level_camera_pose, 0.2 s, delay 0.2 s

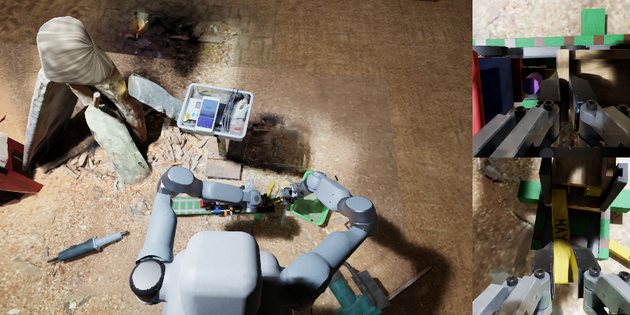R 220 1465 365, -55 82 -13, -18 3 98, 15. L 62 1446 377, 0 97 24, 100 0 0, 8. Camera 1568, 0 92 40, 100 0 0
R555866341445582487482503598015 L515861344500597524600500500008

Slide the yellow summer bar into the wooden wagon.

R554866342444582488483503598012 L515861344500597524600500500000
